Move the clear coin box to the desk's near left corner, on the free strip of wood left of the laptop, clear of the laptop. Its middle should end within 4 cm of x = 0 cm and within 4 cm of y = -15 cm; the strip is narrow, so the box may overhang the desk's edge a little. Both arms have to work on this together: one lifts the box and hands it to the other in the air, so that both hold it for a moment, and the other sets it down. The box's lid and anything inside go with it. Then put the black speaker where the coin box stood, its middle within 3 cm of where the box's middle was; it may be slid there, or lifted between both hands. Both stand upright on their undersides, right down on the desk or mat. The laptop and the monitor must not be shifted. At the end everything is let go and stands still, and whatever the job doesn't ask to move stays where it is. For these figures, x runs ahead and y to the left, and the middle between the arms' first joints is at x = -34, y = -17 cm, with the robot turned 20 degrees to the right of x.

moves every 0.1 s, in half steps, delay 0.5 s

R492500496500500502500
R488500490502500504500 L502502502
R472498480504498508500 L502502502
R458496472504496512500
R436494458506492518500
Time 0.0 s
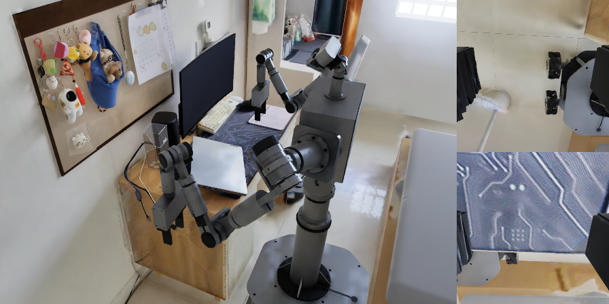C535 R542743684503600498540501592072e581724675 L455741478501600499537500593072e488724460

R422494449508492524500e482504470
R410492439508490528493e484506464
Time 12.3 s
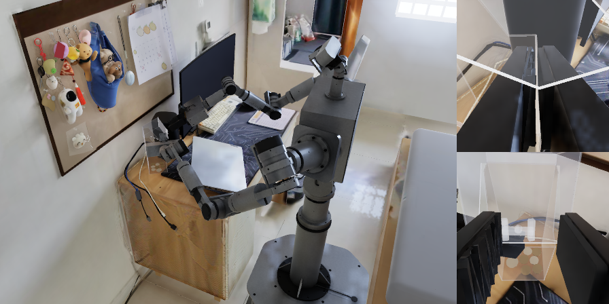C535 R440714609413546481479501598034e558719649 L431732603481540590598499521003e489720481

R506526508494498520500 L508496492
R502522508498500510500 Le480494482
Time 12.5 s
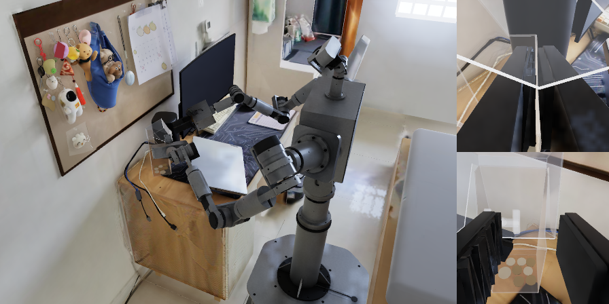C535 R444715607409533475474500597033e569726653 L436730598476540589597500526003e494725477

R500510504 Le476492482
hold
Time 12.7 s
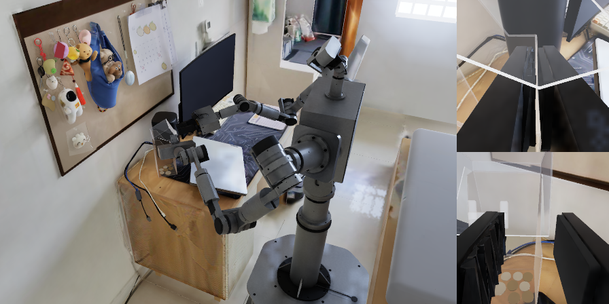C535 R448717606406520471471500596030e577730656 L442729596474540588596499529003e498727474

hold
hold
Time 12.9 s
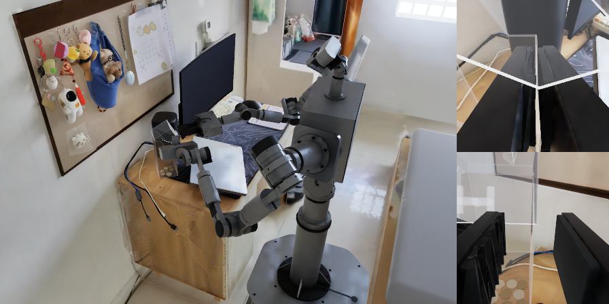C535 R449720607405509470470500595030e582731659 L442729593472540587595500531003e498728472

hold
hold
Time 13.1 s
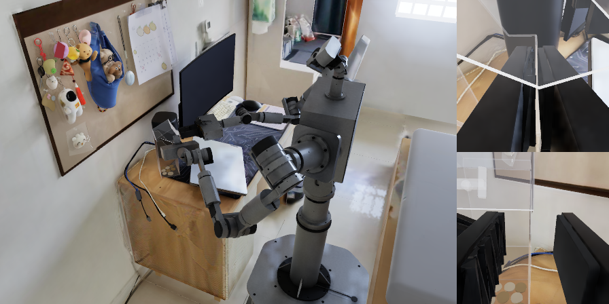C535 R449721607405506470470500595030e583732661 L444729594472540588595499531003e497727471

hold
hold
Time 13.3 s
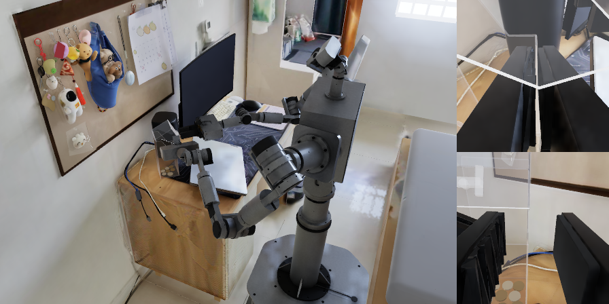C535 R449722607405506470470500595030e583732661 L443729594472540587595499531003e496727470

hold
R494502496
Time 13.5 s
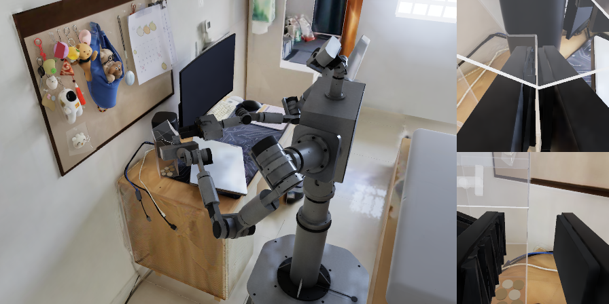C535 R449722607405506470470500595030e583732661 L443729594472540587595499531003e496727470

R490504494
R480504492
R470502490
R466500488
R466500488
R464502488500500500492
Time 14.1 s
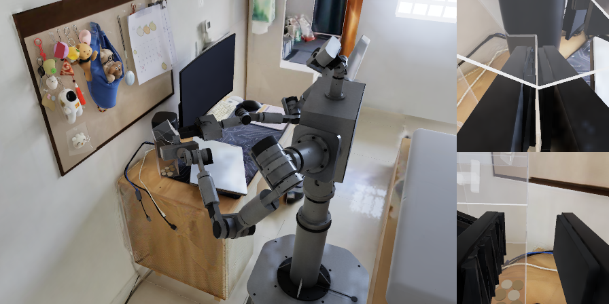C535 R448722607405506470470500595030e583731661 L443729594472540587595499531003e496727470

R462502486500500500492
R462500486500500500491
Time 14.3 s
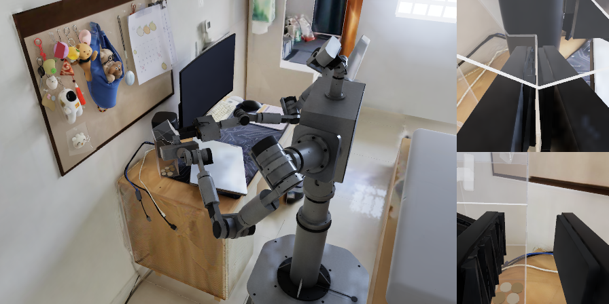C535 R445723607405507470470500595030e581731660 L443729594472540587595499531003e496727470

R462500488498500500493
R470500490498498500495
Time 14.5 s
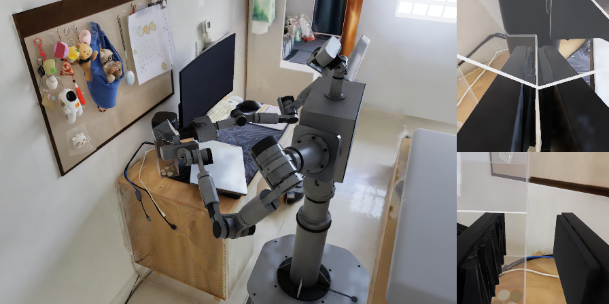C535 R442723605405507470470499595030e577730659 L443729594472540587595499531003e496727470

R480500492
R492498496
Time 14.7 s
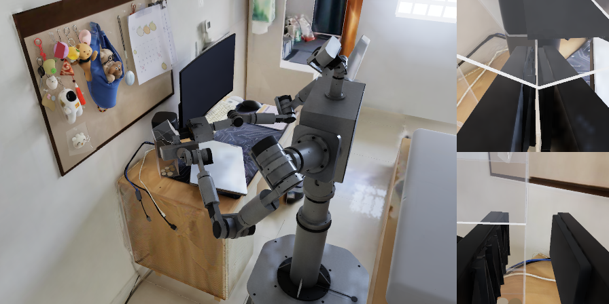C535 R438723604405507470470499595025e574728658 L443729594472540587595499531003e496727470

hold
R500500500500500500484
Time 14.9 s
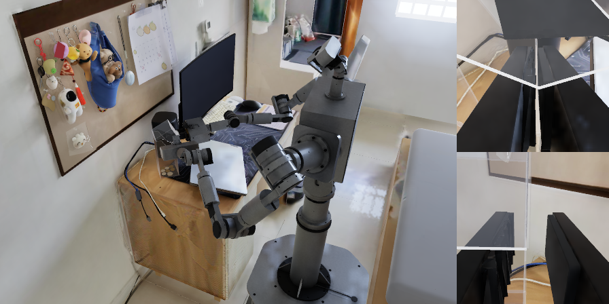C535 R434724603405507470470500595019e570727657 L443729594472540587595499531003e496727470

R500502500500502500484
hold
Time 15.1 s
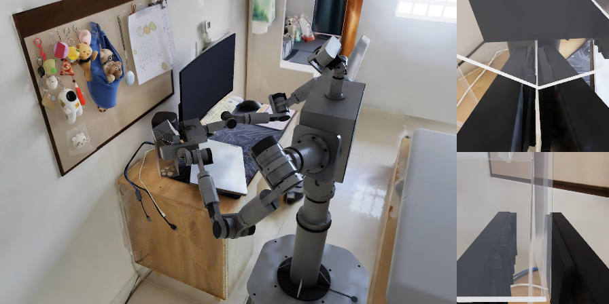C535 R431724601405506469469501595016e567725657 L443729594472540587595499531003e496727470

hold
hold
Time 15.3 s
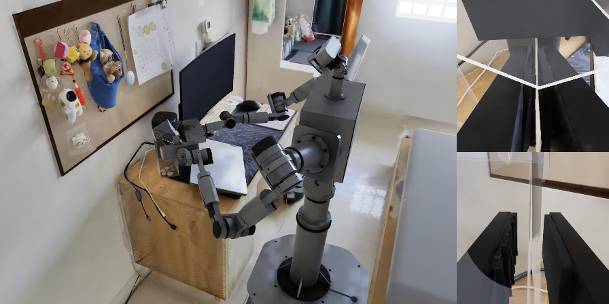C535 R431724601405506469469500595016e566724657 L443729594472540587595499531003e496727470

hold
hold
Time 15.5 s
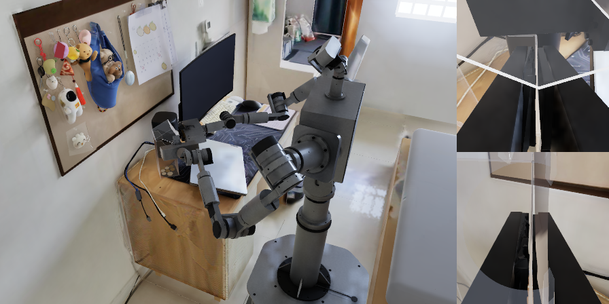C535 R431724601405506469469501595003e566725657 L443729594472540588595500531003e496727470

hold
hold
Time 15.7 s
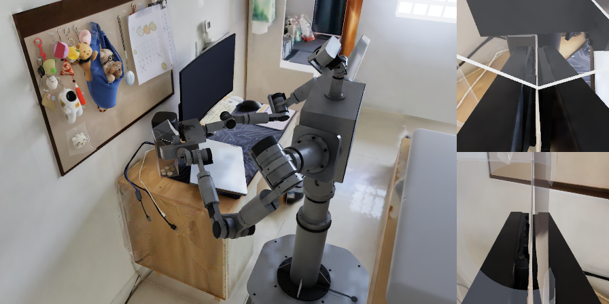C535 R431723601405506469469501595003e566725656 L443728594472539588595500530003e496727470

L500500500500500500514
L500500500500500500514
L500500500500500500506
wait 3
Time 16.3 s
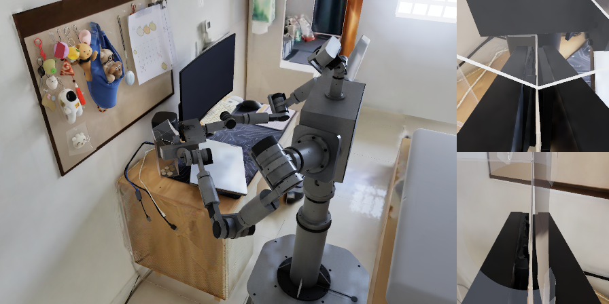C535 R431724601405506470470500595003e566725656 L443728594472539588595500531007e496727470

hold
hold
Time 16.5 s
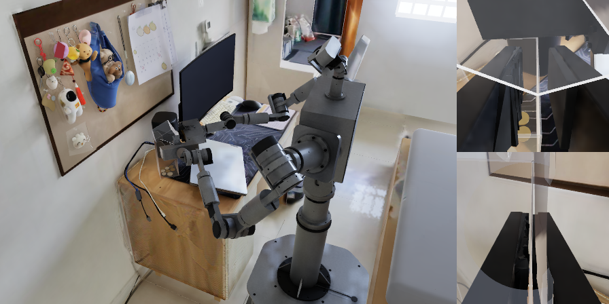C535 R431724601405507470470500595003e566725656 L443728594472540587595500531016e496727470

L502496490
L506492482
L512484462
L516478446e490500446
R500490500 L512478434496500498500e486496440
R500482498 L507482424492498498500
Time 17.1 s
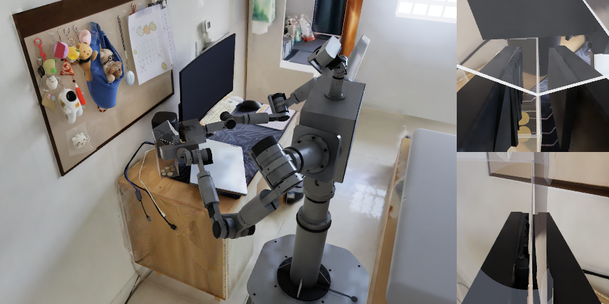C535 R431724601405507470470500595003e566725656 L443728594472539588595500530016e496727470

R502458494 L495490416486492494509
R502438492 L485504408480490492509
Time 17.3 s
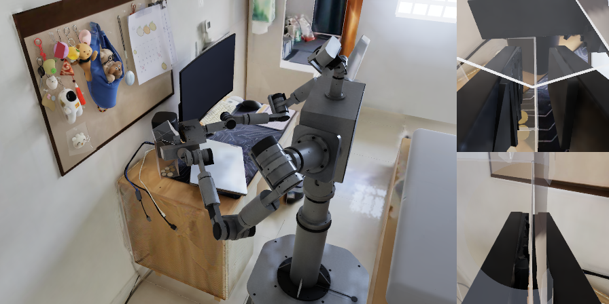C535 R431724600405506469469501595003e566725656 L444728592472540588595500530016e496727469

R508430484 L477504392476488490512
R514434478 L475506376472484488510
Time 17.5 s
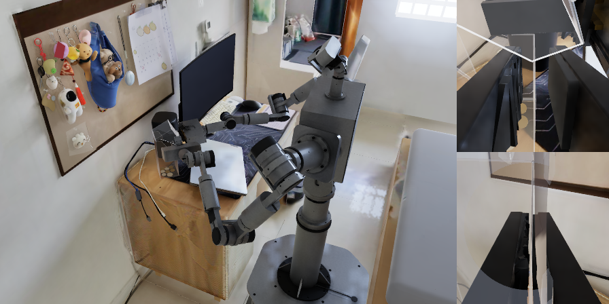C535 R431724600405506469469501595003e566725656 L446725587472539588595499531016e496728464

R526450468 L471502372472484488513
R536466462498498500498 L473502372472486488511
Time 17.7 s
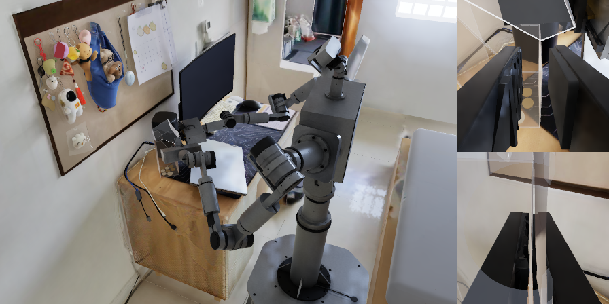C535 R431722601405508470470499595003e566725656 L447723577472544585595499532020e494727457

R554484448e534520464 L473502380472486488511
R570500439498498500498 L475502390474486488508e472474474
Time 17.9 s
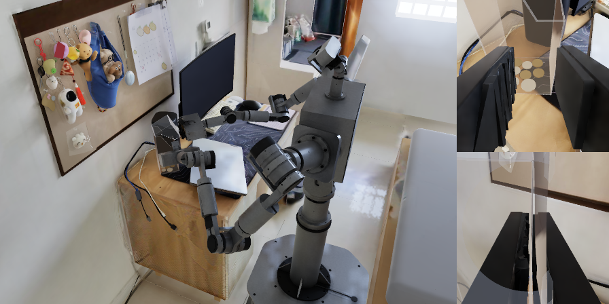C535 R432716600405508470470499595003e566725653 L445723566470552580593499536029e492726453

R585504425498496500498 L479500412480490492507e482482484
R593504417 L484498432486492494505
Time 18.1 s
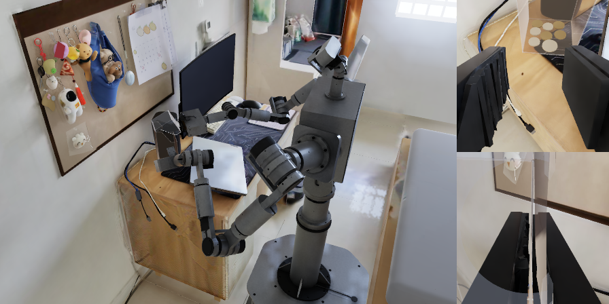C535 R433709597405507470470499595003e567726650 L442724552469562572591498541038e488723448

R597504413498496500498 L490500454490494496500
R597506415e570516451 L492500472494496498500
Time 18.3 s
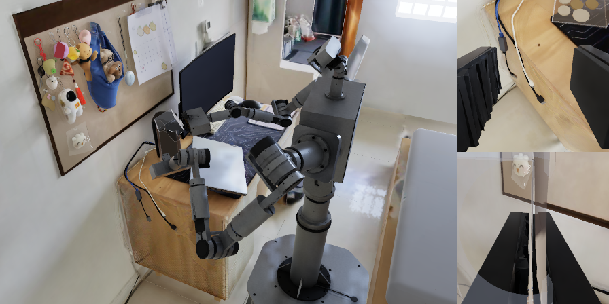C535 R438707593405508469469499595003e569727646 L440725539468571563589498546048e484719443

R593506417e564510458 L496500488
R589504419498496500498 L498500496
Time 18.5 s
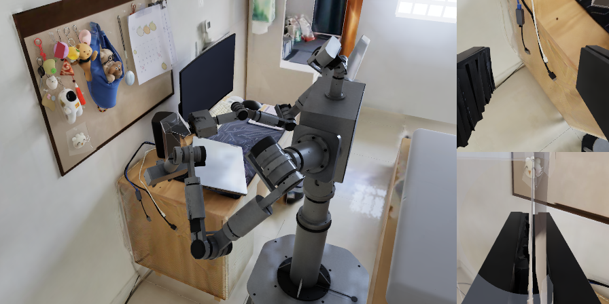C535 R446706586405507469468499595003e575730641 L437726528469578555586499551055e481716440

R576510433
R566514446
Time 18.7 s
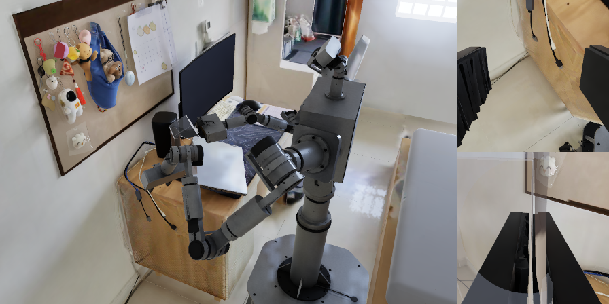C535 R456707577406507468468499595003e583733634 L436726521469581550585500553058e480715439

R556532464
R552546474
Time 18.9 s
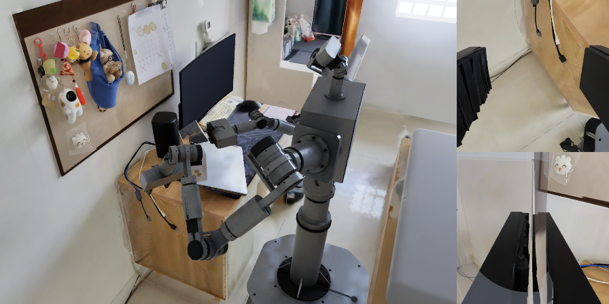C535 R466708569406507467467499594003e590734628 L436726519469582549584500554058e480714438

R546568488e550508520
R542582496e554506522
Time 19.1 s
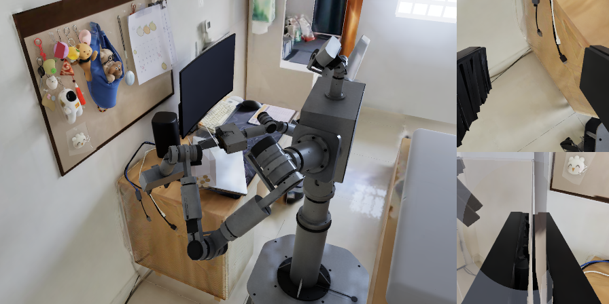C535 R474708560406507466465499594003e597735624 L435725519469582549584500554058e480714438

R528586502
R516584504
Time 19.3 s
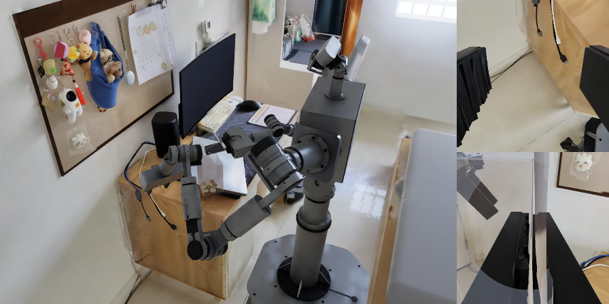C535 R481710555406507465465500594003e602735623 L435725519469582549584500554058e480714438

R506568504
R502548504e510500500
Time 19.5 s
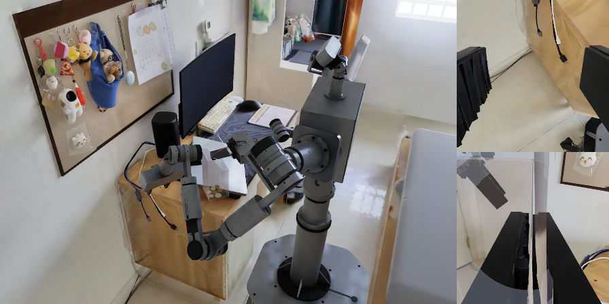C535 R486716553406506465465500594003e607736624 L435725519469582549584500554058e480714438

R500530502e498502508 Le502506510
R500516500 Le502506510
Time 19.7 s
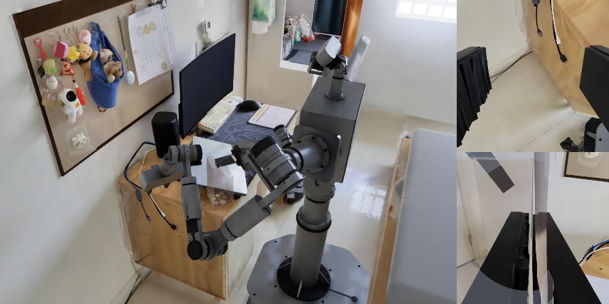C535 R490725553407506465465500594003e612736625 L435725519469582549584500554058e480714438

R500508500
hold
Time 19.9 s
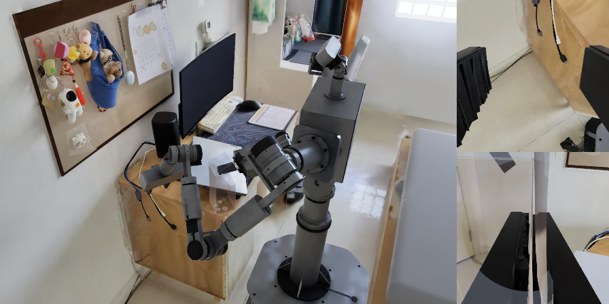C535 R491733553407507465465499594003e617736624 L435725519469582549584500554058e480714438

hold
hold
